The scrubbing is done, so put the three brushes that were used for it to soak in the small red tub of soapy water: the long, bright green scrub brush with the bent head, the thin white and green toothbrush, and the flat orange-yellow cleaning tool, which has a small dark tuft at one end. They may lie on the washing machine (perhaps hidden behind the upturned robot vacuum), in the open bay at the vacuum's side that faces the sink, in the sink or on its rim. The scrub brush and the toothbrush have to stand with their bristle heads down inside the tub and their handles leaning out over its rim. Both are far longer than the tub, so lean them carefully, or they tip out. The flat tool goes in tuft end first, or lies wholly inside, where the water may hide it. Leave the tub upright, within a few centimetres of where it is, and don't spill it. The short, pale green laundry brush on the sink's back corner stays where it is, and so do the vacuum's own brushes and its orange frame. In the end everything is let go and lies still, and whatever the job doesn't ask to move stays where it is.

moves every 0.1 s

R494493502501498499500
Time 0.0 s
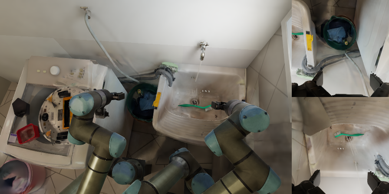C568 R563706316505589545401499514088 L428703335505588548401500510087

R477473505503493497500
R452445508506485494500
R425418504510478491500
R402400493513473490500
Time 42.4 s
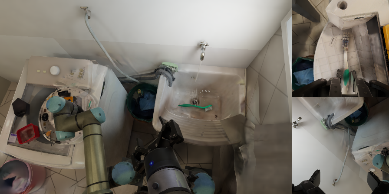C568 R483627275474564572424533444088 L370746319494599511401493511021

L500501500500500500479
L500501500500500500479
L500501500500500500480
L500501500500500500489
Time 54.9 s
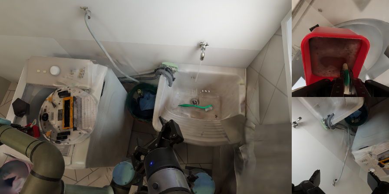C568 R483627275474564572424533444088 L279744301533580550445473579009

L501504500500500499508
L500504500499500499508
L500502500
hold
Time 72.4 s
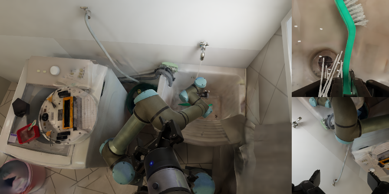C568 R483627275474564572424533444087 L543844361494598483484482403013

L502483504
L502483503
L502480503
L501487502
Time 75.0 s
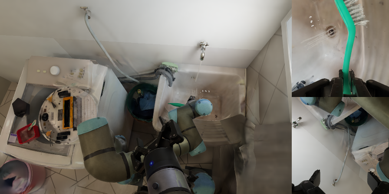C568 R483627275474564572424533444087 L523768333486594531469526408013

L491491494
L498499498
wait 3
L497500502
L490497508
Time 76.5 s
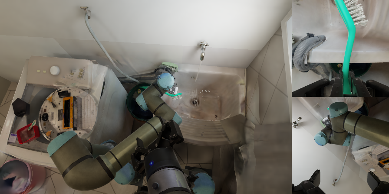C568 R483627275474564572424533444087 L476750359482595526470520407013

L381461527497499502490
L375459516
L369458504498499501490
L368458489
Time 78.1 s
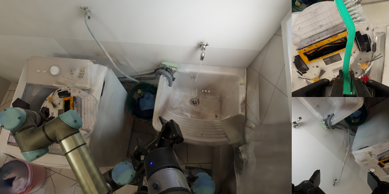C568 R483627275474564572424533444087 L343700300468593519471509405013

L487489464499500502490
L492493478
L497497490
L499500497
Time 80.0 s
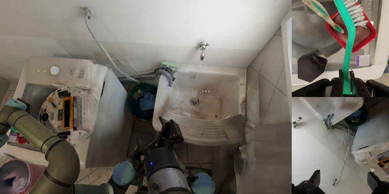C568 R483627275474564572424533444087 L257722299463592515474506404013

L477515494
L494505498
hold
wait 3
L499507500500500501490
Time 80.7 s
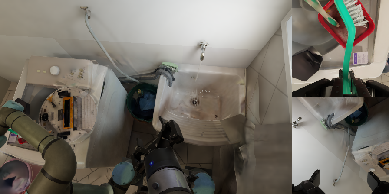C568 R483627275474564572424533444087 L254724298463592516474506404013

L497512501
L497516501500500502490
L497515501
L498511501
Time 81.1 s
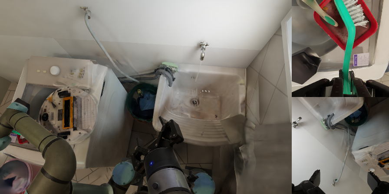C568 R483627275474564572424533444087 L253730298462591516474505404013

L499508501
L500509501
L501511500
L500511500
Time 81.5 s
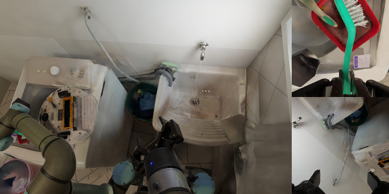C568 R483627275474564572424533444087 L253733298461591516474505404013

L500510500
L500509501
L501508501
L500505500
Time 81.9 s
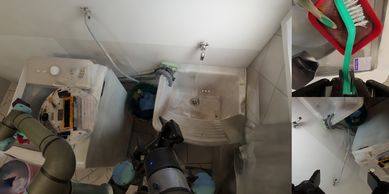C568 R483627275474564572424533444087 L253736298461591516474505404013

L501504500
L501504500
L501505500
L501504500
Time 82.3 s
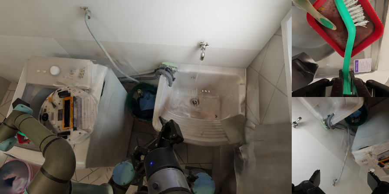C568 R483627275474564572424533444087 L253737298462591516474505404013

L501504500
L501504501
L500503501
L500503501
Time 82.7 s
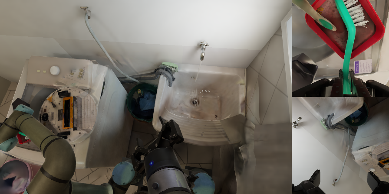C568 R483627275474564572424533444087 L253738298461591516474505404013

L501504500
L501503500
L501503500
L501502500
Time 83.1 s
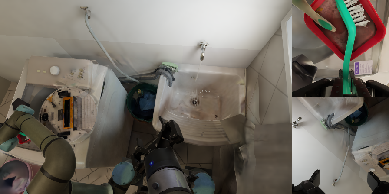C568 R483627275474564572424533444087 L253740298462591516474505404013

L501502500
L501503500
L501502501
L502502500
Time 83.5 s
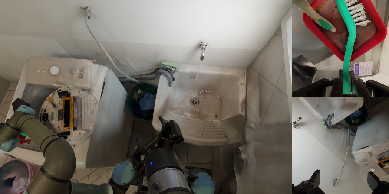C568 R483627275474564572424533444087 L253741298461591516474505404013

L502502500
L502503500
L502502501
L502502501
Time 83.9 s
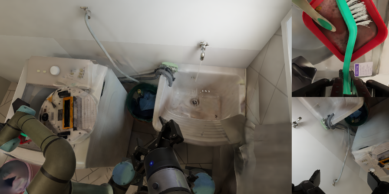C568 R483627275474564572424533444087 L253741298461591516474505404013

L502501501
hold
hold
L501501500500501502490
L501501500501501504490
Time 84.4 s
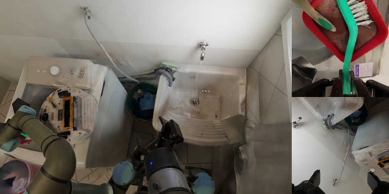C568 R483627275474564572424533444087 L254741298460590516473505404013

L500501500501501503490
hold
hold
hold
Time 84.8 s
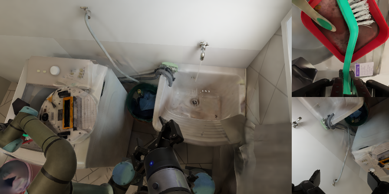C568 R483627275474564572424533444087 L254742298459590517472505404013

hold
L500499500500500501514
L500499500500500501513
L500500500500500500513
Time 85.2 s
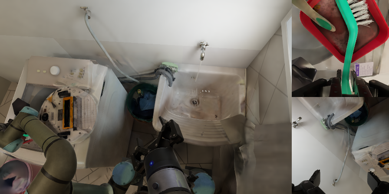C568 R483627275474564572424533444087 L254742298458589517473505404023

L500499500500500500505
hold
hold
hold
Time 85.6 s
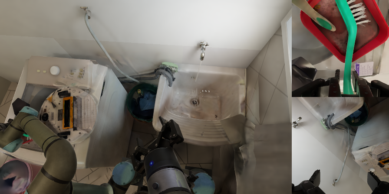C568 R483627275474564572424533444087 L254742298458589517472505404026

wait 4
L503494499
L505489498
L507485498
L507485498
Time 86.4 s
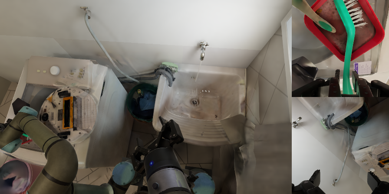C568 R483627275474564572424533444087 L256738297458589517472505404026

L506485499
L504484499500500500540
L502483500500500500540
L501482500500500500540
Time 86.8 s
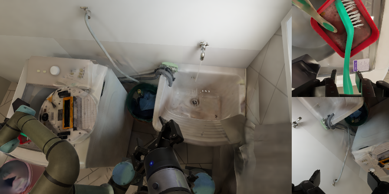C568 R483627275474564572424533444087 L257733297458589517472505404045

L500487500500500500540
L500487501500500500536
L500485501500500500525
L500482501500500500513
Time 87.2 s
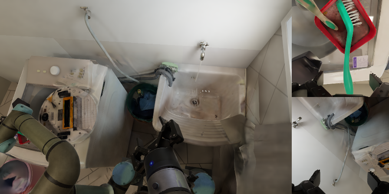C568 R483627275474564572424533444087 L257728297458589517472505404086

L500486500
L500486500
L500485500
L499482501
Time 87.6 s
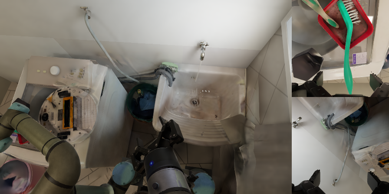C568 R483627275474564572424533444087 L257722297458589517472505404087

L500486501
L500492500
L500498500
hold
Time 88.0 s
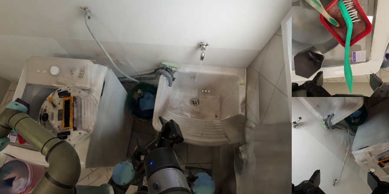C568 R483627275474564572424533444087 L257720297458589517472505404087

hold
hold
hold
hold
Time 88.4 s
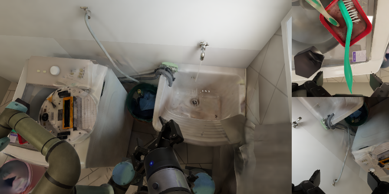C568 R483627275474564572424533444087 L257720297458589517472505404087

hold
hold
hold
hold
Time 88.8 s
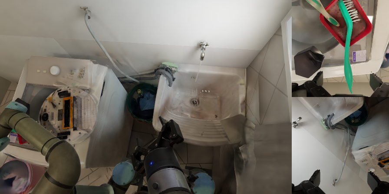C568 R483627275474564572424533444087 L257720297458589517472505404087

hold
hold
hold
hold
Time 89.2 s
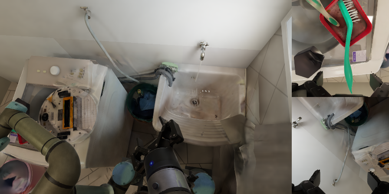C568 R483627275474564572424533444087 L257720297458589517472505404087

done
